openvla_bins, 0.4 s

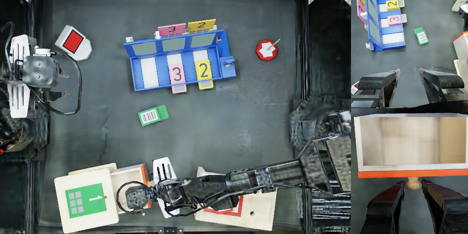R -64 194 789, -45 13 88, -19 -98 5, 24. L -245 -71 587, 48 4 88, 0 100 -5, 29. Camera 853, 2 -5 -100

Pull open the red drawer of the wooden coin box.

129 128 127 128 128 128 47 128 128 128 128 128 128 119
